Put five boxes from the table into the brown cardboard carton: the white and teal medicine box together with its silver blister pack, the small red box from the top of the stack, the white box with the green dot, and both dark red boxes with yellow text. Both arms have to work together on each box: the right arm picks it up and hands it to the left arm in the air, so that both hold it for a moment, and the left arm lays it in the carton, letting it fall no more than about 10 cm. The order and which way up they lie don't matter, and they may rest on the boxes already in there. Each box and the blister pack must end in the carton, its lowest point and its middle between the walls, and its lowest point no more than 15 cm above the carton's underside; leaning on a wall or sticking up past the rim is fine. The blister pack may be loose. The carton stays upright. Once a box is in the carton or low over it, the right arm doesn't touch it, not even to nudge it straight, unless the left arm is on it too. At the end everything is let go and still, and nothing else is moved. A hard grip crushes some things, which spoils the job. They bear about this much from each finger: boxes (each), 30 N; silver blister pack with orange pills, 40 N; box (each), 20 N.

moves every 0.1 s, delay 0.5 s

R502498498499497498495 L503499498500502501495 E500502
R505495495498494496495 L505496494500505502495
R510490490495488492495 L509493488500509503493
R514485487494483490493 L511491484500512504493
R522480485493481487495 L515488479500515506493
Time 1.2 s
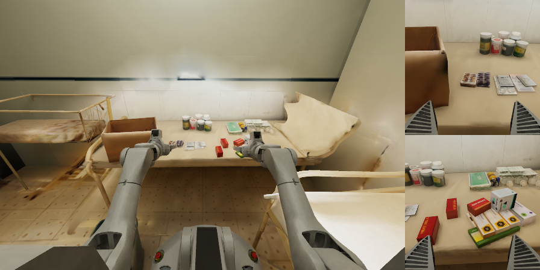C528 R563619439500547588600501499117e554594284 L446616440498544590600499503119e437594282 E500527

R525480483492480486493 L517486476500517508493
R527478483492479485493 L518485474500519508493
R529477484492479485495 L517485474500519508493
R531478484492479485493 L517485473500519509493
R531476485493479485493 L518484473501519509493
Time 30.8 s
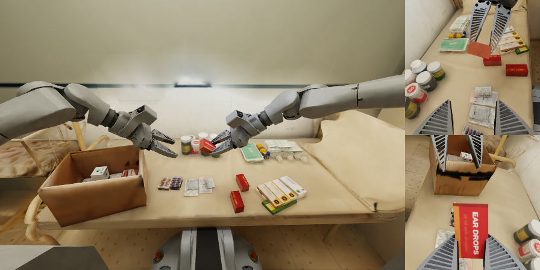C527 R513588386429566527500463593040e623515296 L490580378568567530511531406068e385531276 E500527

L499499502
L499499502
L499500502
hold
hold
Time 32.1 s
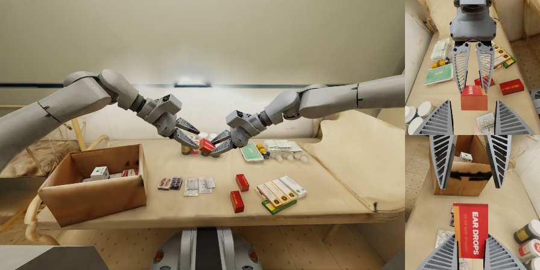C527 R512588386429565526500463593040e623515296 L500574380571565526500538407067e391533290 E500527

L507502503500500499493
L503500501500500499493
L501500500500500500493
L502500499500501500493
L501500499500501500495
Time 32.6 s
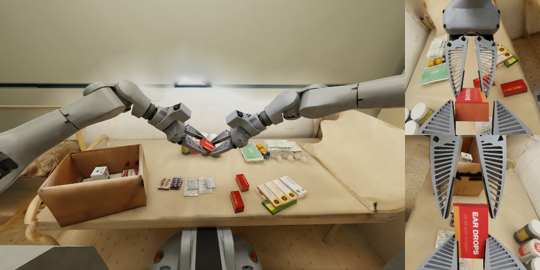C527 R513588386429565526500463593040e623515296 L508582383570566526500537407056e394535294 E500527

hold
hold
hold
R500500500500500500520
R500500500500500500520
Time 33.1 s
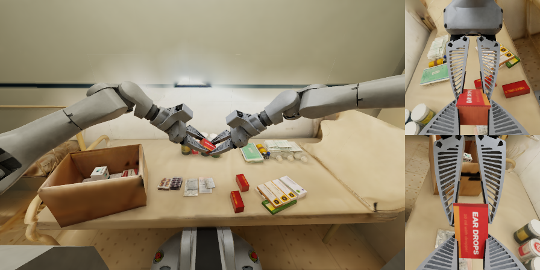C527 R513588386429566527500463593040e623515296 L508582383570566526500537407045e395535295 E500527

R500500500500500500514
R500500500500500500505
hold
hold
hold
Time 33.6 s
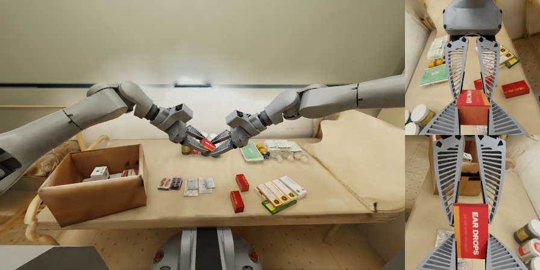C527 R513588386429566527500463593054e623515296 L508582383571566526500537407045e395535295 E500527

R507494497 L494499501499496499500
R515488495 L488498502498492499500
R535486493498505499500 L477498502495485499500
R552490492496509497500 L468497503494481498500
R563504496493516496500 L460498504493477498500
R567517500491521496500 L456500504492475498500
R567526499490523496514 L453501502491474498500
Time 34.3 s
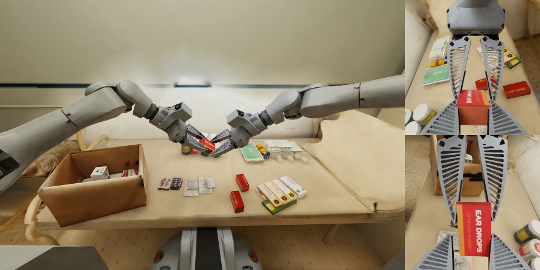C527 R516585384429566526501464593056e626515291 L505580384569565530507536407045e393535292 E500527

R566526499489523496514 L451503501491474498500
R566527498489523496509 L448505501491474498500
R566527499489523496500e505513484 L448507500491475498500
R566529497489523496500 L443508500491475498500
R567533495488523496500 L427502506492471498500e486465474
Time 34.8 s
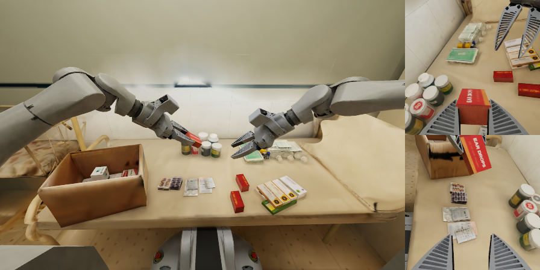C527 R543591382442573535524475594060e632517279 L487574388558565548543526413044e388534285 E500527

R567533495488523496500 L416499508492468498500e488468474
R567533496488523496500 L412499508492467498500e491468475
R568534495487523496500 L412499507492467498500e494469478
R567534495487523495500 L416498507493469499500
R567533495488523495500 L424501507494472499500
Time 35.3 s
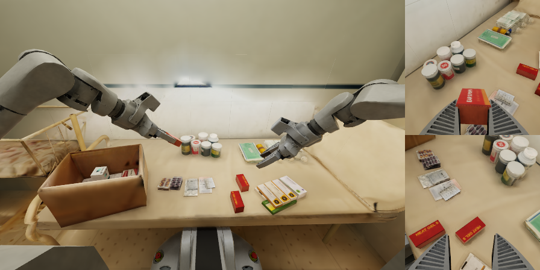C527 R579605381464585539561490579066e634521272 L462576389538571559577511438044e385530277 E500527

R566532496488522495500 L431504508495474498500
R551538500490517496500 L444522508496479498500
R536544504493512496500 L455537509497483498500
R517539505496506498500 L474556506497490499500
R505530504 L489563505497496500500
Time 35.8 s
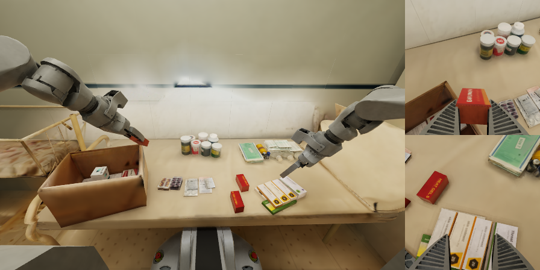C527 R608619379482593532585499553066e633522276 L427577391511578561598503478044e383520270 E500527

R499516503 L499566503
R499506501 L502565503
L502558501
L502551498e502530501
L502538498e502528500
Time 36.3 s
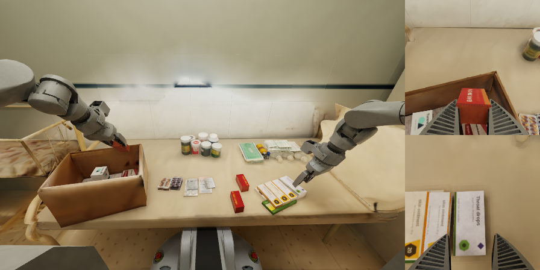C527 R623636381491597524593499536066e629523286 L408594396498580560600500503044e383522270 E500527

L505538492
L504522493
L501509497
L500504498
L500503498
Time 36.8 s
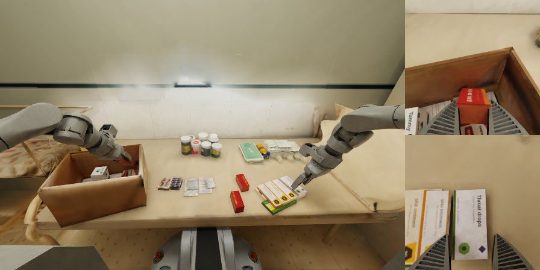C527 R623638381491597524593500536066e629525287 L408617399498580560600500504044e383531272 E500527

L500503498
L500503499
hold
hold
hold
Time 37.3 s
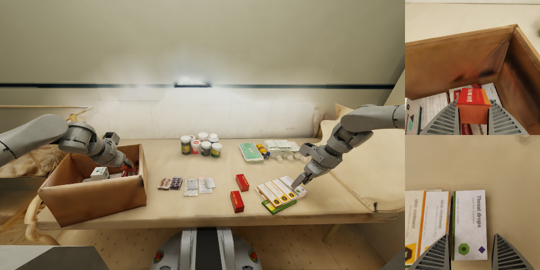C527 R623638381491597524593499536066e629525287 L409622398498581559600500503044e384535272 E500527

hold
R500506500 L500501500500500500520
R500511500 L500500500500500500520
R500515501 L500500500500500500513
R499516502
R498515502 Le501510498
R499514502 Le501512498
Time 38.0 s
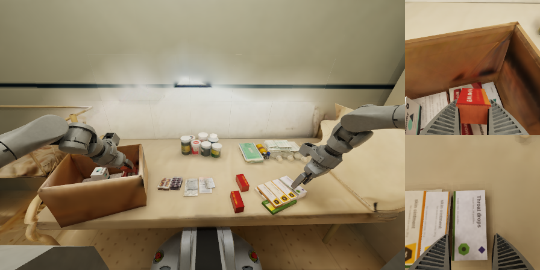C527 R623638381491597524593499536066e628525287 L409623397498581559600500503051e384535272 E500527

R499508501500500500495 L501506496
R499504500500500500495 L499501498
R500501500500500500495 L498498501
R500501499500500500493 L500498501
R500500499500500500495
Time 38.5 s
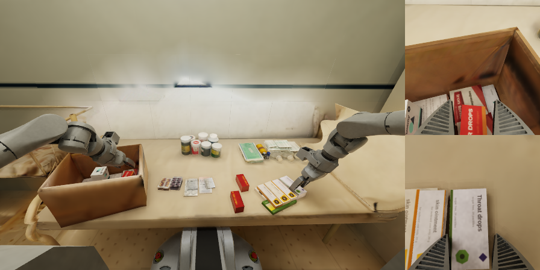C527 R623645383491597524593499536066e627527289 L409623398499581559600500503062e384537272 E500527

R499500499500500500493
R499500500500500500494
R500500500500500500495
hold
hold
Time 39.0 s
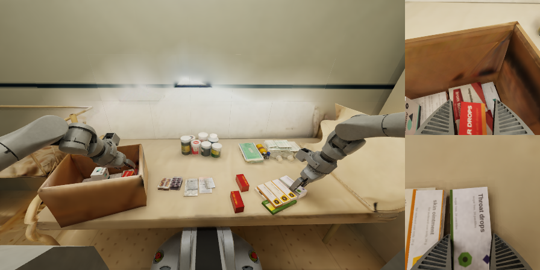C527 R623646383492597525593499536057e627528289 L409623397498581559600500503063e384538271 E500527

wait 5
R500491500 L500491498500501500500
R500482500 L500482497501502500500
R499465501 L500464493501504500500
R498452501501499500500 L501453489501506500500
R483446503504493501500 L502441488502508501500e495480485
R469446503506489502500 L504436487503510502500e496481485
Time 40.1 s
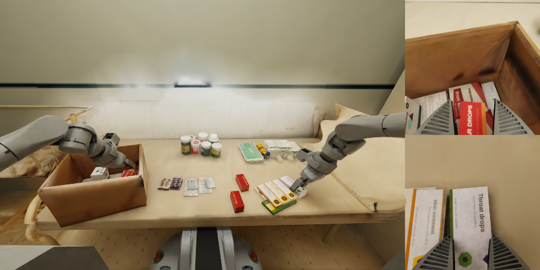C527 R623645382491597524593499535053e628527289 L409622397499581558600500503063e384536270 E500527

R453458502508485503500 L520449483503516502516
R445470502510482503500 L533455484504521503516
R439478501510480504500 L542473487505524504509
R437479502510479504500 L549486489505526503500
R438479502510479504500e503507491 L556499488504527502500
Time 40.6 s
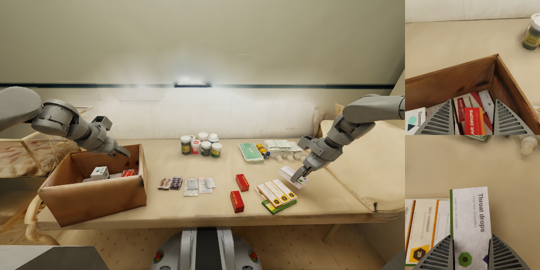C527 R615624383488595527590499543053e630521284 L409596393504578562600501492063e382528265 E500527

R437480501511479504500e502507494 L557497491506526502500
R438485497510480504500 L556496492506526503500e500501501
R437485497509480504500 L556496491506527503500e501503507
R437482500510479504500 L558488494508527502500
R436482500510479503500 L557486495508527502500
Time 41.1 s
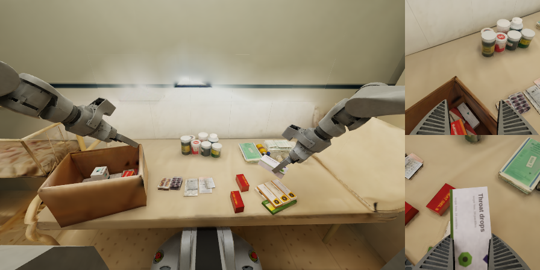C527 R586610385471588537571494571053e633520278 L429581388527573563588509453077e381524260 E500527

R436481500510479503500 L554484496508527503500e503514523
R435481499510479503500 L554475500510526502500e504523528
R435482499510479504500 L560478497509527500500
R437483499510479504500e488504525 L558481496509527501500
R443486499509481503500e487505525 L551480498509524501500
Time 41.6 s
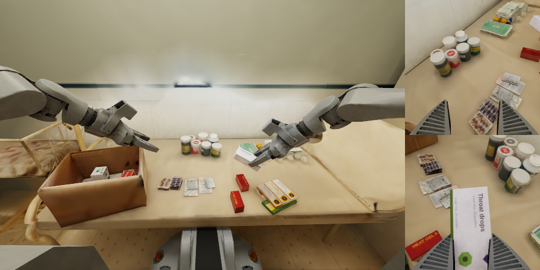C527 R555601386452579539543483589053e632521279 L456583383550570552557519420077e382525263 E500527

R449492497507483502500 L547480498508522501500
R463495498505487501500 L534485499506516501500
R474496499504491501500 L524487499504511500500
R488500499502496500500 L512493499502506500500
R496501499 L505495500e501494503
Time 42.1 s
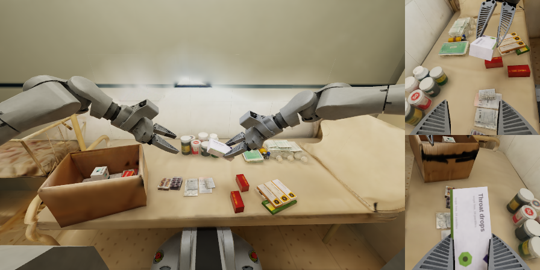C527 R524590386434568532512468594053e628520288 L482578381566566534516532407077e385532277 E500527

L501497500e499493500
L499496501
L500497500
hold
hold
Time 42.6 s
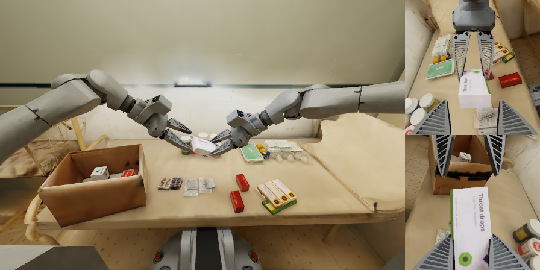C527 R513588386429565527501463593053e624520295 L492575380571566526500537407077e389534286 E500527

hold
hold
hold
L505505502
L510510503
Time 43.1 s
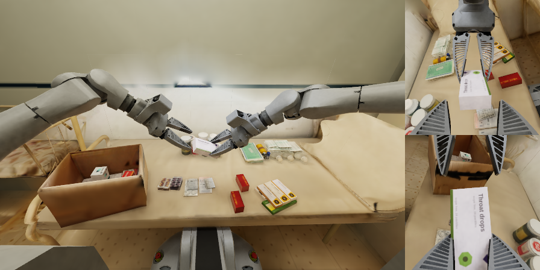C527 R513588386430566527501462593053e624520295 L492574380571566526500537407077e389533286 E500527

L516515506500500500495
L519518507500500500495
L517515506499499500493e506501510
L514512505499499500493e504498508
L506503504500499500493
L502500502500500499493
L500500501500500500493
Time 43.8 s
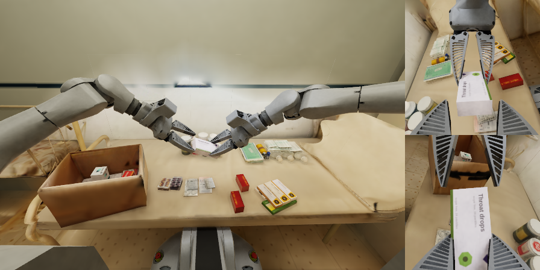C527 R513588386430566527501462593053e624520295 L497579382571565526499537407072e390534288 E500527

L500500501500500500493
hold
hold
hold
hold
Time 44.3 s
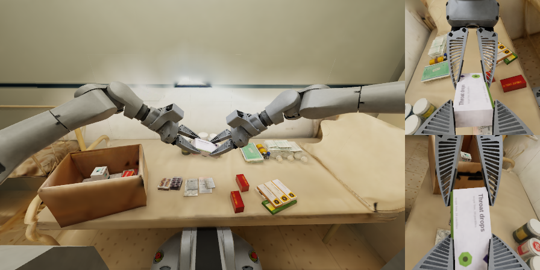C527 R513588386430566527501462593053e624520295 L501582383571565526500537407058e392535291 E500527

R499500499500500500520
R499500499500500500520
R500500500500500500515
R501500502500500500505
hold
hold
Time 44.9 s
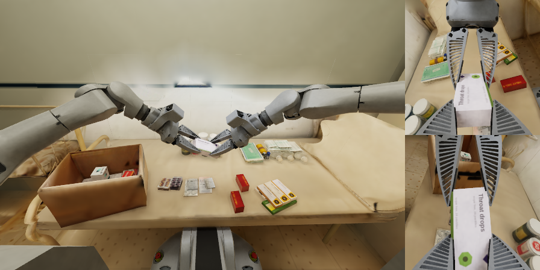C527 R513588386430566527500462593063e624520295 L501582383571565526500537407056e392535291 E500527

hold
R506494497 L493498500499496500500
R513488495 L486497500498492499500
R525485490498506500500 L474496498496485498500
R533486486495512499500 L464496498494479498500
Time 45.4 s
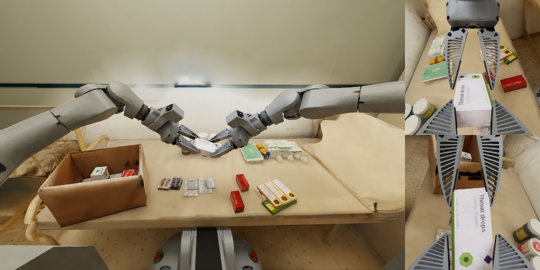C527 R513588386430566527500462593070e625520293 L500582383571565526501536407056e391534289 E500527

R528501485492519499500 L455498496492476499500
R519514488490523498500 L451500496491474499500
R515525484489523497495 L447501495491473499500
R515526484489523497495 L445503493491473499500
R515527484489524497495 L441507492490474499500e495511480
R514526484489523497493 L438509491490474498500e497517485
